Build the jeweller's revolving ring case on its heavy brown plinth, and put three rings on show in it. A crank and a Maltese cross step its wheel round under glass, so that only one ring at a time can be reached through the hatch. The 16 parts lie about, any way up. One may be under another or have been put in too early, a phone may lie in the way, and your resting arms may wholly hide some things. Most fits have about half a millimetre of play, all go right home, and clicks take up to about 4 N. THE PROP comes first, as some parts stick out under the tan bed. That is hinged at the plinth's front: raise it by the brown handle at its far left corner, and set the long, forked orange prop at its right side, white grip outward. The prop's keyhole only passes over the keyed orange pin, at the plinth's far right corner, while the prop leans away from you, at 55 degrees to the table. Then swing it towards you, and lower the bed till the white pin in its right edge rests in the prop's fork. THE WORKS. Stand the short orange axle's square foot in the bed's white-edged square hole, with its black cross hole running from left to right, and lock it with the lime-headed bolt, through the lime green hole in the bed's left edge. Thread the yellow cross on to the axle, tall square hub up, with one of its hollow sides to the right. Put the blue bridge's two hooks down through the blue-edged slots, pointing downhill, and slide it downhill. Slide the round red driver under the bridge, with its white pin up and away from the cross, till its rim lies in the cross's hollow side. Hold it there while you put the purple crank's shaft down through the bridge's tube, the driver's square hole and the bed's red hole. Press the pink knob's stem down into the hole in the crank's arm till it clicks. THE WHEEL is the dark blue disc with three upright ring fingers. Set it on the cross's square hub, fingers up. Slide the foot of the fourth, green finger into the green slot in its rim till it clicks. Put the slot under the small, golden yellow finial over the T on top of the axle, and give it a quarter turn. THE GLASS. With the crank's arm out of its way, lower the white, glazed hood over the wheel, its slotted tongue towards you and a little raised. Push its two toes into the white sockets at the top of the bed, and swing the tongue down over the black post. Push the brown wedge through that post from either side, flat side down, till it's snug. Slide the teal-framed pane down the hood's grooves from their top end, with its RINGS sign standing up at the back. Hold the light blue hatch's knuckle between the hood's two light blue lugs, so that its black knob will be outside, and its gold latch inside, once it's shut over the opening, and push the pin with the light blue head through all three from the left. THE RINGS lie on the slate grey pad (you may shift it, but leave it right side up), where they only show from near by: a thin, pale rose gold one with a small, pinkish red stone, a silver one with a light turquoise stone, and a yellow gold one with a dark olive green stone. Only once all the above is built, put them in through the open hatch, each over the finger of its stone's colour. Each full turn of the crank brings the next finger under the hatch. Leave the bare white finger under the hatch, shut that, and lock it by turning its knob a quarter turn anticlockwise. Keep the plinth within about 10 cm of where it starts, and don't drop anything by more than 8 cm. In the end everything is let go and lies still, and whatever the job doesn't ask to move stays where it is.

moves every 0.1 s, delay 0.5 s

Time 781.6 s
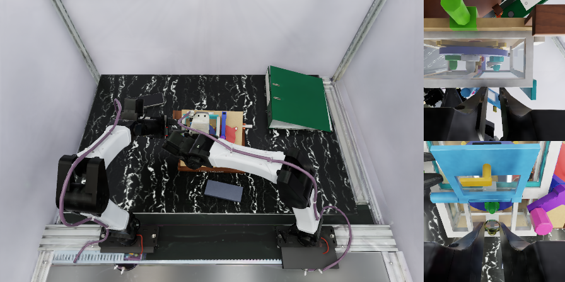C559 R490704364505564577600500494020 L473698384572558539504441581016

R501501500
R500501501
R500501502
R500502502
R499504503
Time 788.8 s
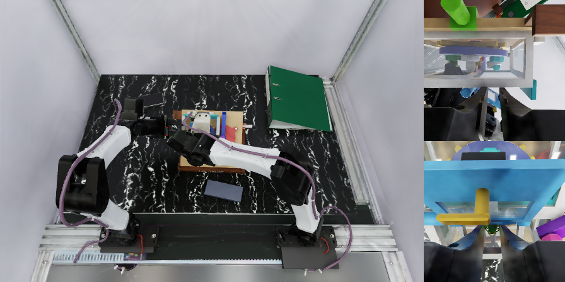C559 R490712370503564577600501495020 L473698384572558539504441581016

R500498500
R499498500
R500498500
R500498500
R500498500
R500498500
R500498500501500500514
R500498500501500500508
R500498500501500500506
R500498500
R500498500
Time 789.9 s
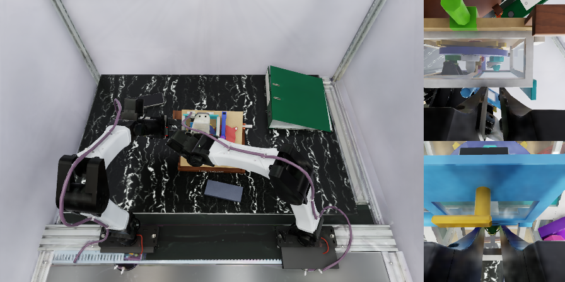C559 R490713370504564576600500495020 L473698384572558539504441581016

hold
hold
R499498499
R499498497
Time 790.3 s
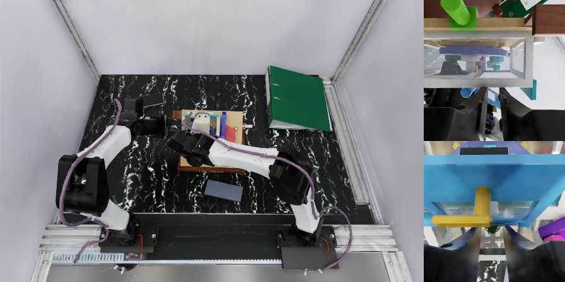C559 R490713370504564576600500495028 L473698384572558539504441581016

R499498497
R499497497
R500496497
R499496496499500500500
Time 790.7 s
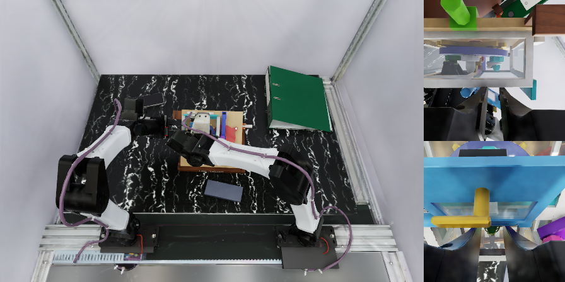C559 R490713370504564577600500495028 L473698384572558539504441581016

R499493494
R500490492
R501487489
R502485487
R503477484499500500500
R503469481498499500500
R510462481496495496500
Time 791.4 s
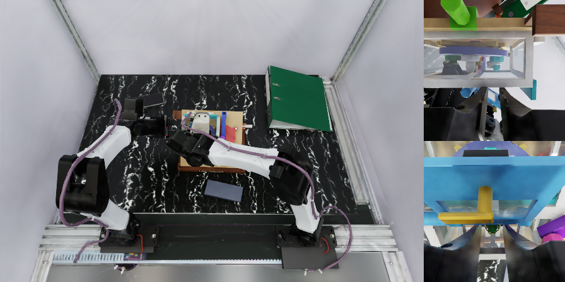C559 R490712370504564577600500495028 L473698384572558539504441581016

R516456481494491492500
R525461484492487487506
R529469485489483483506
R531480486487480481500
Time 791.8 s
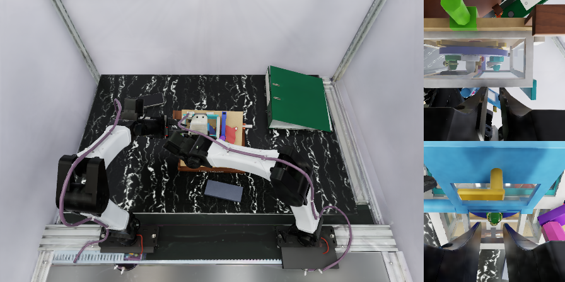C559 R489710367504564576600498497028 L473698384572558539504441581016

R530488489486480481500
R525494493488485485500
R521496495488485487500
R518496496489485488500
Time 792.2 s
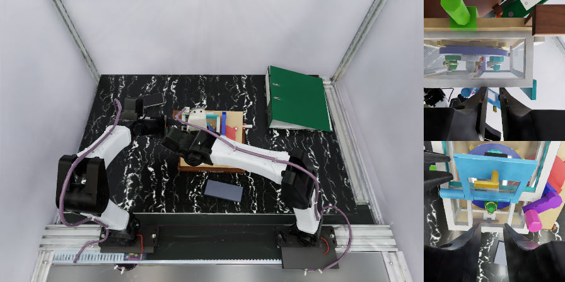C559 R491698363502565576600492504031 L473698384572558539504441581016

R515497496489486490500
R514498498489486490500
R512499498489486490500
R510500498490487491500
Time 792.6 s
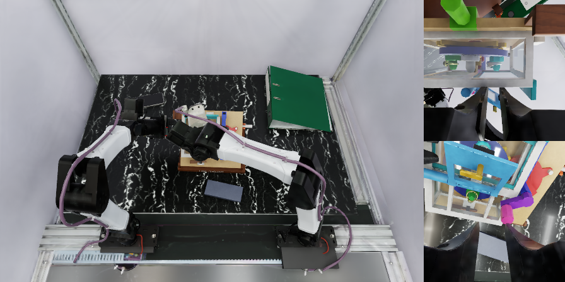C559 R497694362502571571595476521033 L473698384572558539504441581016

R509504499490488490500
R507509499490488490500
R506510499491491492500
R504512499492494494500
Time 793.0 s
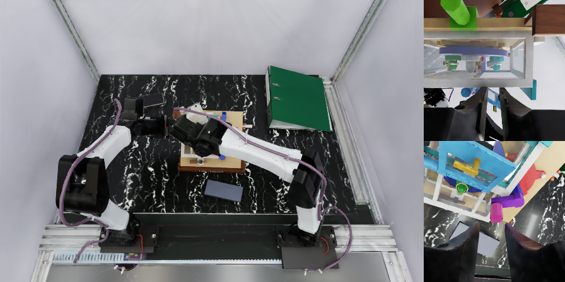C559 R501693362502575566588467534033 L473698384572558539504441581016

R503512498492497496500
R502510498493498498500
R502509498494499499500
R502509498494500499500
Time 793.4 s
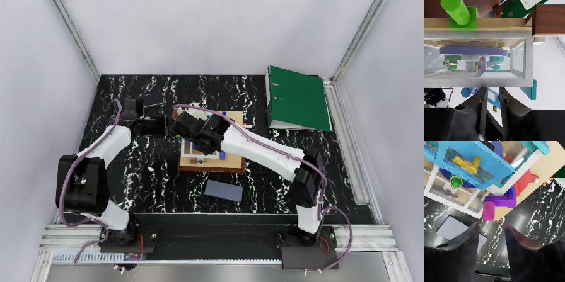C559 R502692363501577563581462545033 L473698384572558539504441581016

R502508498495500499500
R501507498496500499500
R500504498
hold
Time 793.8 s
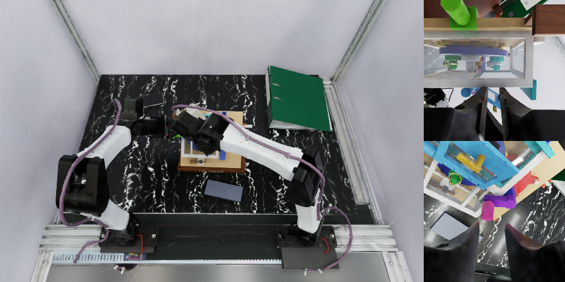C559 R503692363501579562578460549033 L473698384572558539504441581016

hold
hold
hold
hold
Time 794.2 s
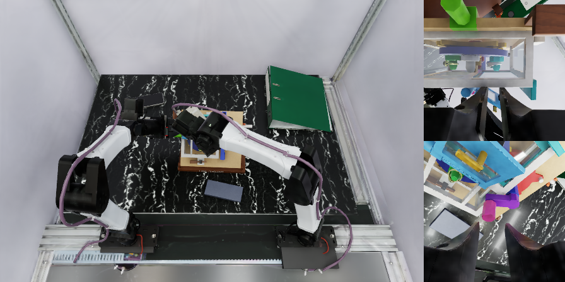C559 R503695363502581558577462551033 L473698384572558539504441581016

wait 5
R500499502
R500499502
R500500503
R500501504
R500503505
R499505506
R499508507
R498510508
R498512508
R499515507
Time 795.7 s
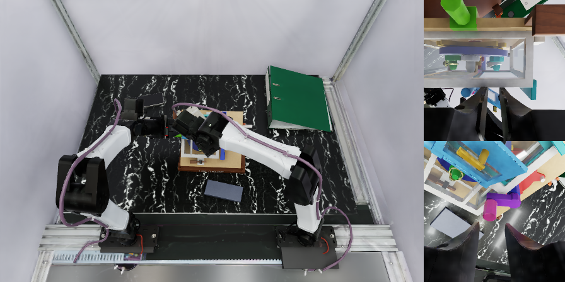C559 R504695362502582557577462551033 L473698384572558539504441581016

R499518507
R499518507
R500517506
R500517506
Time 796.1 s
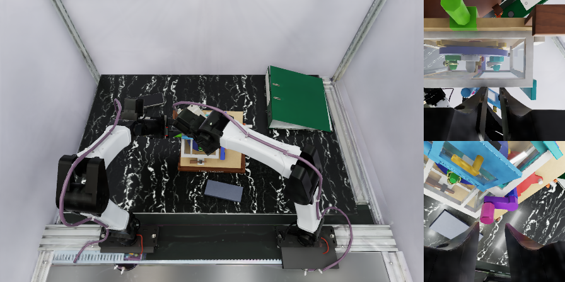C559 R504695364502581558578462550033 L473698384572558539504441581016

R500517506
R500517505
R500517505500501499477
R500517505500501499476
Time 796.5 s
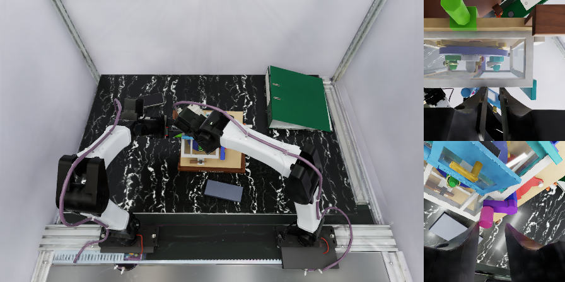C559 R503695365501581558578463551033 L473698384572558539504441581016

R501517506500501499482
R506515510501503497500
R506515509501503497500
R506515509501503497500
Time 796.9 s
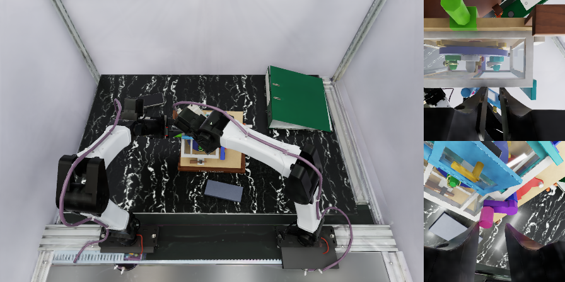C559 R503695365500581558577463551031 L473698384572558539504441581016

R506514509501503497500
R506515509501503497500
R506515509501503497500
R506515509501503497500
